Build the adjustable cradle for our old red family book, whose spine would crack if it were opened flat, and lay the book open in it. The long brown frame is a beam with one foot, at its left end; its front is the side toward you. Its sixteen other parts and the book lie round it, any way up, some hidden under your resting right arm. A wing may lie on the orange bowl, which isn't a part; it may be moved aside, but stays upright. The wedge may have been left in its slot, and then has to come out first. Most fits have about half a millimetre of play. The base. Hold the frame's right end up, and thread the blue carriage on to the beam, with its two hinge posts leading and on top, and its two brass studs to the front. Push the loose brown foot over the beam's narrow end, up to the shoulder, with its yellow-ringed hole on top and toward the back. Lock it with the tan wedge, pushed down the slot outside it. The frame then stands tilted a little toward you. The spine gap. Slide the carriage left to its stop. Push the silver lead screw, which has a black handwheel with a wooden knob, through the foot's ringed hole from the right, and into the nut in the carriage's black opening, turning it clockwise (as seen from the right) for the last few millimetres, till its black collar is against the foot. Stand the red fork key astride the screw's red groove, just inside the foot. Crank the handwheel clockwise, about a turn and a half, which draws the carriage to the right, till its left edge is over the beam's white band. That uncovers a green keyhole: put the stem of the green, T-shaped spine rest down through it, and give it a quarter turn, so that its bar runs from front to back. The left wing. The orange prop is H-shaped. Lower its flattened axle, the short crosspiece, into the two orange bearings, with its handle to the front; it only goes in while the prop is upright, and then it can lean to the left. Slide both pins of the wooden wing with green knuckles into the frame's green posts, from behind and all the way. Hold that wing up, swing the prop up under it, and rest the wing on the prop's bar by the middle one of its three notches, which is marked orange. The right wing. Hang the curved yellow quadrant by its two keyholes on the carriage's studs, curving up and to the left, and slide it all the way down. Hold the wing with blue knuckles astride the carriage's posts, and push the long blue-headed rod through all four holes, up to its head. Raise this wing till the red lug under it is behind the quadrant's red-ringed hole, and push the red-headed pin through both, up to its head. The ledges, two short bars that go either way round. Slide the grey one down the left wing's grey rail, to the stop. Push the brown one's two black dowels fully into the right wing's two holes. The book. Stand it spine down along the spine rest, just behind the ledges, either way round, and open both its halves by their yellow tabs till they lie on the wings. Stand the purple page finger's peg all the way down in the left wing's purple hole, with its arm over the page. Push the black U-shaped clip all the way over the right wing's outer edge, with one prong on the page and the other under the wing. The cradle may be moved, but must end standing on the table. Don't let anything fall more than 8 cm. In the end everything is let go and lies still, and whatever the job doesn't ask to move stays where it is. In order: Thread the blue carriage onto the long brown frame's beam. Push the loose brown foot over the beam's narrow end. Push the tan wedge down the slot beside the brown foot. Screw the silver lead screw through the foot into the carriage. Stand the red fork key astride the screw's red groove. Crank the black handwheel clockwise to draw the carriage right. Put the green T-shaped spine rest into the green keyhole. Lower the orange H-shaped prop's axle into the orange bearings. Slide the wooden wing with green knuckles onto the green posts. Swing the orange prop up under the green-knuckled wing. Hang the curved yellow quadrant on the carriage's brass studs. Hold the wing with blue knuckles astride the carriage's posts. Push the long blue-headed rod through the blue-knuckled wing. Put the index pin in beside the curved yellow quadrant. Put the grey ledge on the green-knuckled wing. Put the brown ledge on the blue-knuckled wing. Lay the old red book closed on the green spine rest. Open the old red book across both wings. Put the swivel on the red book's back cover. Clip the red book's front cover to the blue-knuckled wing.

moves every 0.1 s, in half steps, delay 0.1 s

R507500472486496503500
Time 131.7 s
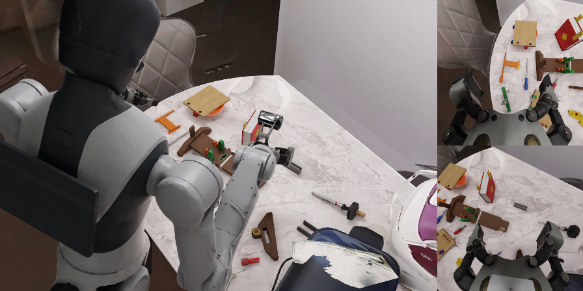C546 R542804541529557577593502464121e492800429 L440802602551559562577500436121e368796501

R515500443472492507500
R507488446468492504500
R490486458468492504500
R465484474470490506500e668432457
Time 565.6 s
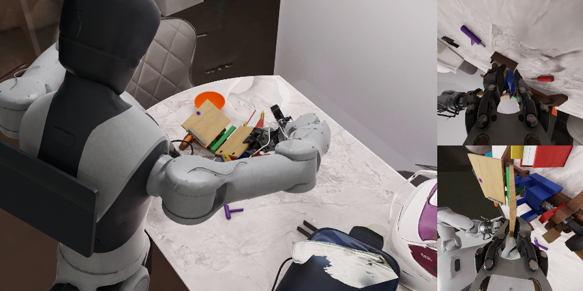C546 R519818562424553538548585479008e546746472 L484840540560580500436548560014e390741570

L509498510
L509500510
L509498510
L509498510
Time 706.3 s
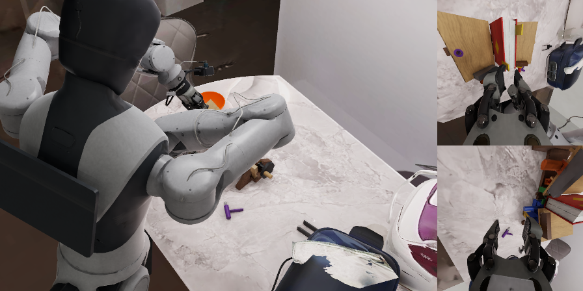C546 R476823540517591538564461566053e532730494 L491798570558581488556450434015e379723573

L504512500
L500508500
Re494494504 L500504502
Re494494504 L500504502
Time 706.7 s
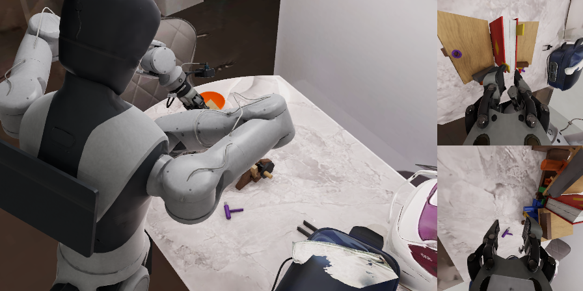C546 R476823540517591538564461566053e532730494 L492800569558581488556450434015e380724573

L500504502
L500504502
L500504502
L498504500
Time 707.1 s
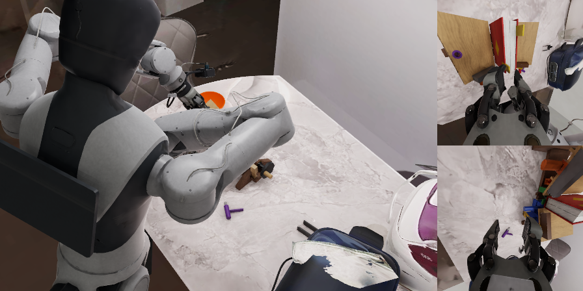C546 R476823540517591538564461566053e531729494 L492800570558581488556450434015e380724573

hold
hold
hold
R518478495498506502461
R537456488498512506461
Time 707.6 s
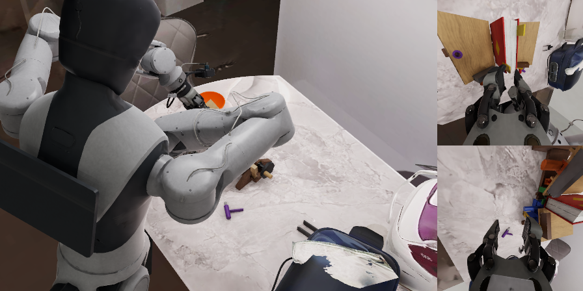C546 R476822540517591537564461566047e532729493 L492800570558581488556450434015e380724573

R550442489500514508474
R532464492500508506492
R532462494500510506500
R540452490499514510500
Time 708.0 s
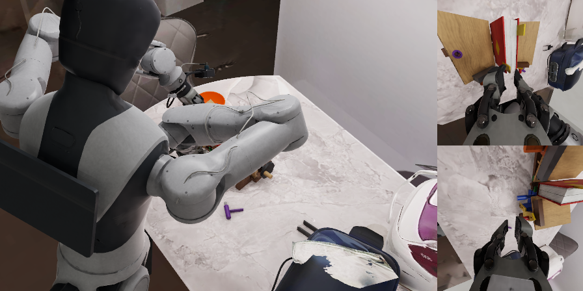C546 R483814538515592535571465561014e539724485 L492800570558581488556450434015e380724573

R550440493499518510500
R532462496500512506500
R532462500500512508500
R540452496499518514500
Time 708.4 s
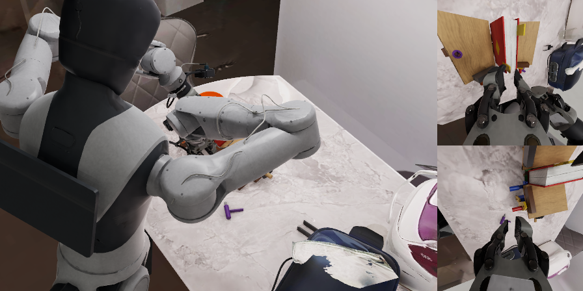C546 R490805536513594532578470555014e545721476 L492800570558581488556450434015e380724573

R548444501501522514500
R548444503501526516500e523482443
R551444509499530520500e519484445
R537460514503520512500
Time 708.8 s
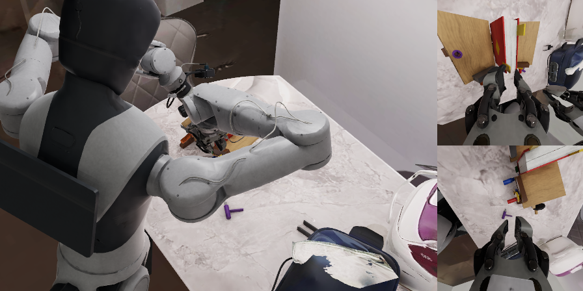C546 R498796535506596529589481542014e550719466 L492800570558581488556450434015e380724573

R533468516503522512500
R531468514499528518500
R539464526499534520500
R536468528499534522500
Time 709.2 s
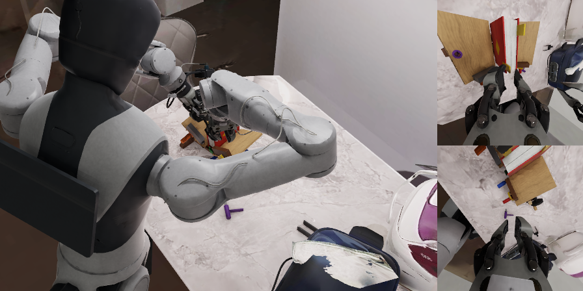C546 R504788539501596528596492525014e552718460 L492800570558581488556450434015e380724573

R532474528501532522500
R532476528501532522500
R534478530499534524500
R534478532501534524500
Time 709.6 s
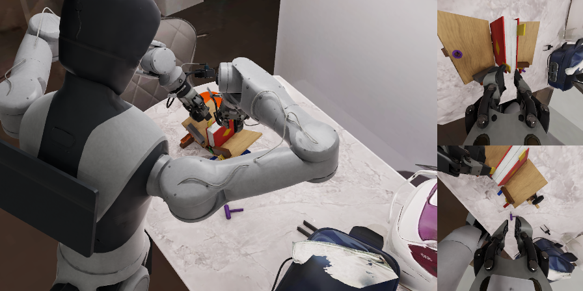C546 R510783544492595529600508503014e553720458 L492800570558581488556450434015e380724573

R534482534501532522500
R532484532501532522500e500506500
R528492537501532522500
R524498539501532522500
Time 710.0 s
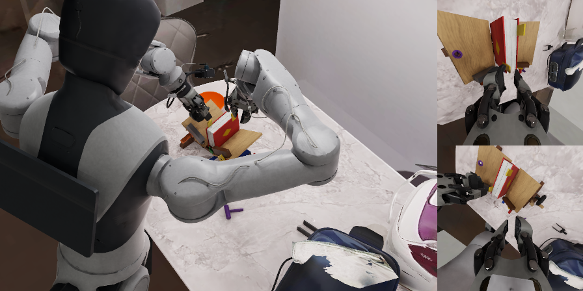C546 R515779551483593533595524480014e553722458 L492800570558581488556450434015e380724573

R514512545501532524500
R506522548501532524500
R495538550501530522500
R487546553501526520500
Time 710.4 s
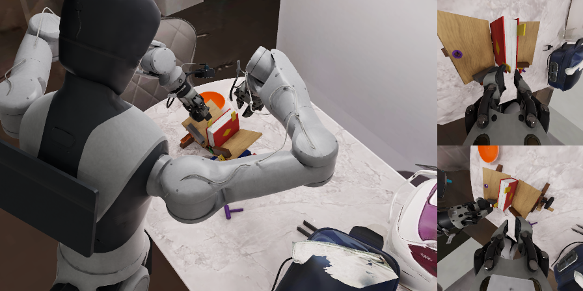C546 R518781561477589539582539459014e553727461 L492800570558581488556450434015e380724573

R486540535499516516500
R485536527499512512500
R485534527501512510500
R483534525500510508500
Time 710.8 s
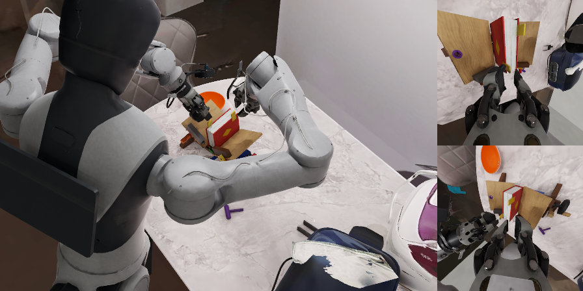C546 R515788569473586543572547450014e551733465 L492800570558581488556450434015e380724573

R487530519500508506500
R489522517500506506500
R493516510498504504500e496498508
R494514508e498492508
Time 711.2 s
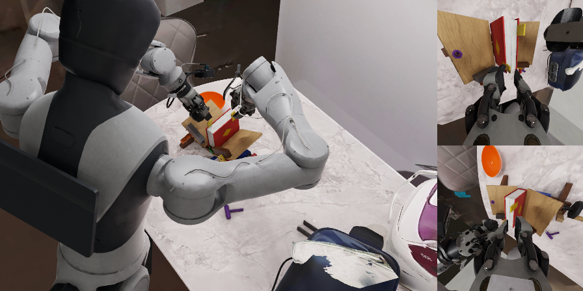C546 R513793573472585544567550446014e550738468 L492800570558581488556450434015e380724573

R498512508
R498510506502502502500
R496512506
R496514504
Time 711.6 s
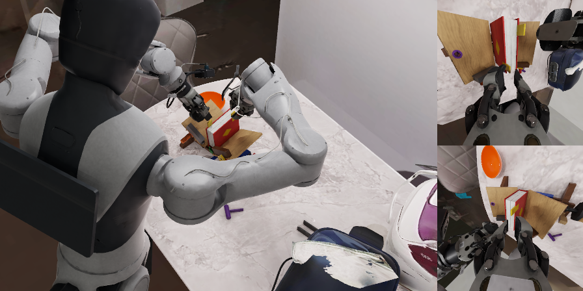C546 R512795574472585545567551445014e549737470 L492800570558581488556450434015e380724573

R496512506e497492510
R498508504e498490508
R502502502
hold
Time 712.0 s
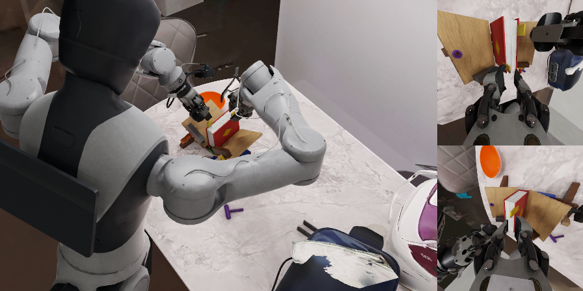C546 R511797575472585545566551445014e549737470 L492800570558581488556450434015e380724573

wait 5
R500506506 L504508500
R499514512 L508516498
R497520512 L512520495
R492524508 L514520497
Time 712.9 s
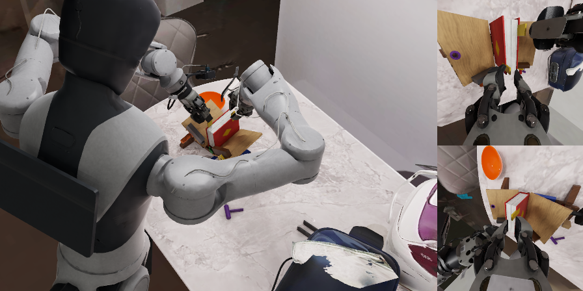C546 R511798577472584546566552445014e548737472 L493802569558581488556450434015e381725573

R494522504 L512516499
R494518502 L508514500
R506512494498500498500e502490500 L496508508
R513508485e506484492 L487504517502500502500
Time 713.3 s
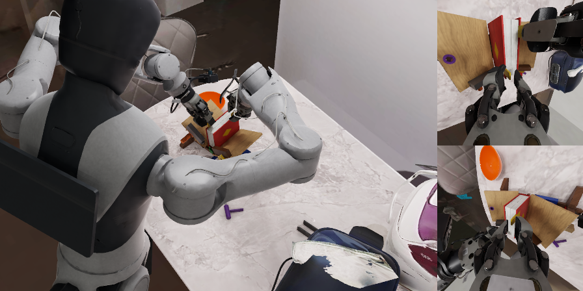C546 R511801578472585545566551445014e547738473 L495805569558581488556450434015e383726573

R523502481498500498500 L481502523
R523502479498502498500 L481500523502500502500
R521506479496500498500 L481502523
R519508479 L483504523502498502500
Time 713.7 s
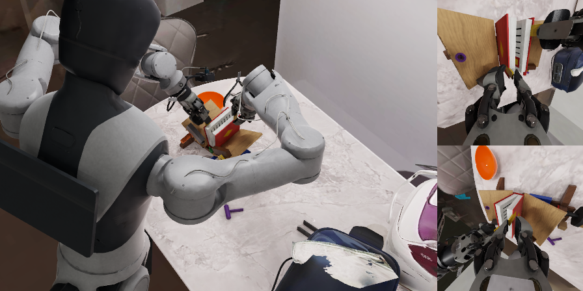C546 R514802575473586544566550444014e549736471 L491806572557581489556451433015e381726573

R521510481498500498500 L483506523502498504500
R521510481498502496500 L483508523
R519512479 L483508523504500502500e486510501
R519512481 L483510523e486512499
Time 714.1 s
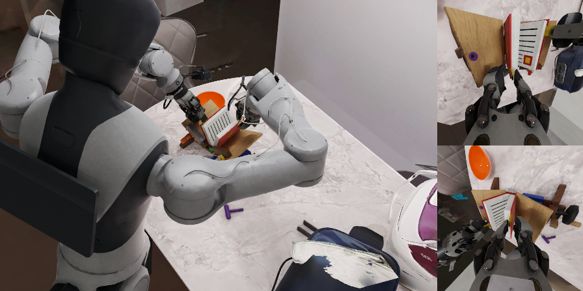C546 R518804571474587543567548443014e550736468 L488807576555583490558454433015e379726573

R519514481496500498500 L485510519
R517516481 L485512519502498502500
R517518483 L485514521
R521518483498502498500 L487516519
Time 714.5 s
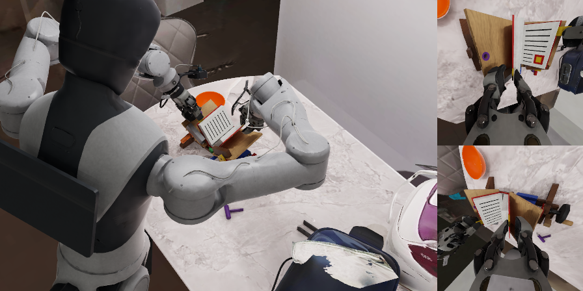C546 R521806568475587542568547443014e551736466 L485809580555583492558455432015e377727573

R519522481e504494492 L485518519502498504500
R515524483496500498500e502494494 L485520517
R515518487 L491516513
R514512491498500496500 L491512511502500502500
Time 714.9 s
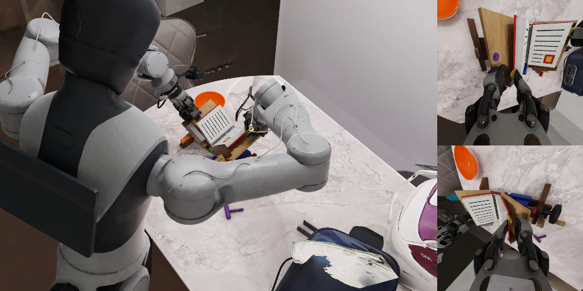C546 R525810566476588541568545442014e551735464 L482813583554584493559457432015e376728573

R513506487 L489502511
R511498485 L489494513
R509494485 L493492510
R507494488 L492492508
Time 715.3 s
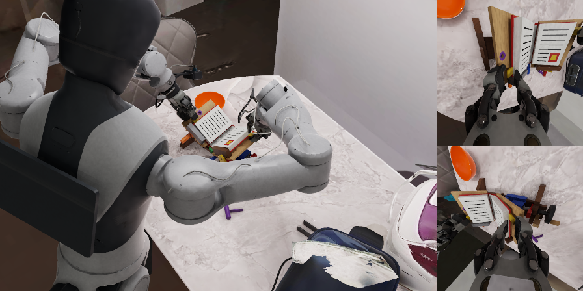C546 R527811564478589540569543442014e552735463 L480813585553585494560458432015e375728573

R507496488 L490492509
R507494488 L490490509
R507494488 L492490508
R504496492 L496494506
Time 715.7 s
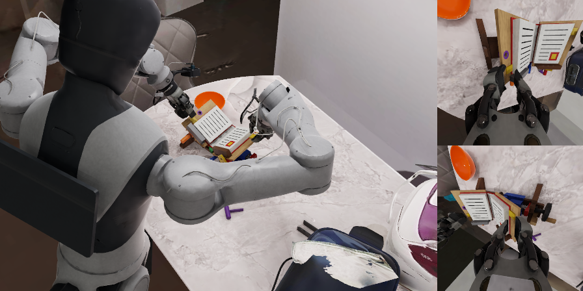C546 R528809562478589540568543441014e553734461 L478812587553585494560458432015e374727573

R502500494 L498498502
R500502496
R500500496
R500500496
hold
R498502496
R498502496
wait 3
R501478490498502502519 L496484500
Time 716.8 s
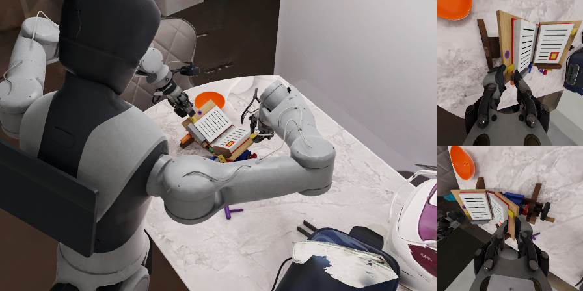C546 R529809562478589540569543441014e553733460 L478812587553585494560458432015e373726573

R503454482498504502519 L492470502
R513466475498516502512 L492448504
R516494467496528504500 L496430502
R513508471496522504500 L500444502
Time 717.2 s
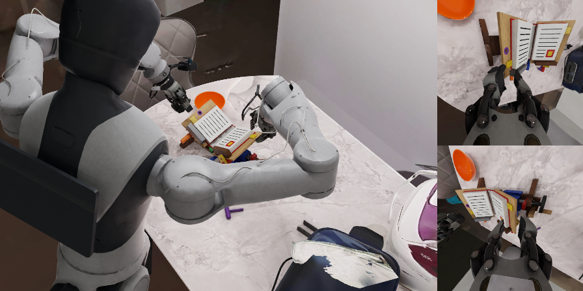C546 R530804557480590540563543435032e554732456 L476805587552585494560458432015e371724572

R509514472494524504500 L502474502
R510518467492534504500 L500494500
R506526462492536506500
R502526462492536506500e503512472
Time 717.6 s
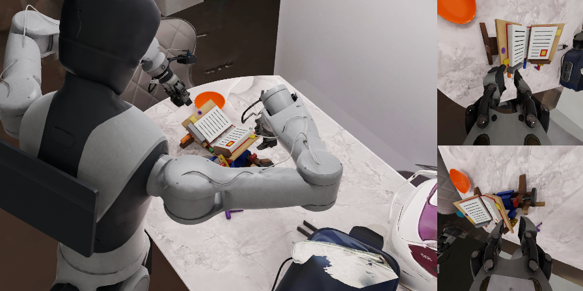C546 R533807551486591539545541421032e555735450 L476800587553585494559458431015e369721572

R498526464490536507500e503492482
R500524466490534505500
R500520470492534504500
R494522470490536507500
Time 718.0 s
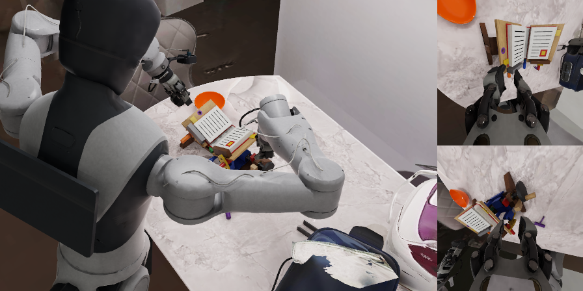C546 R533812544492593537520538410032e555736446 L476800587553585494560458431015e369721572

R489524473490536507500e500494498
R487522475492534506500e502486500
R491520472492534504500
R489520477492534504500
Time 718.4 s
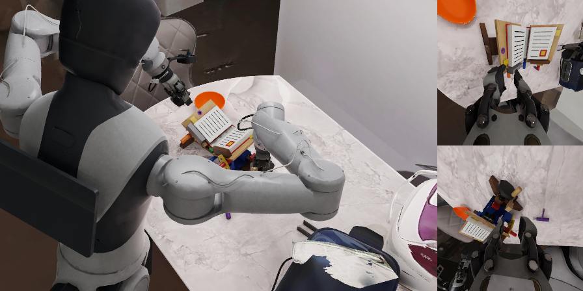C546 R531817539497595532493532405032e555736445 L476800587553585494560458432015e369721572

R487522475490534505500
R483524473490534505500
R481524475490534507500
R481526475490534507500
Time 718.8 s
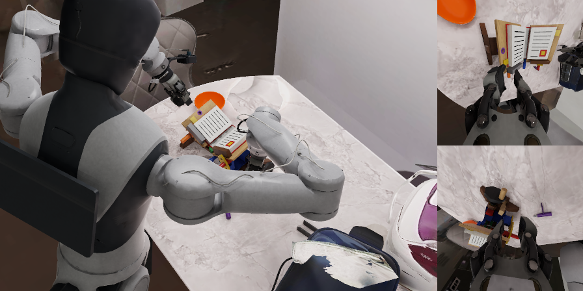C546 R530821534501596527466526409032e555737445 L476799587553585494560458432015e369721572

R481526477490534505500
R479526475490534507500
R477524475490534507500
R477524475490534507500
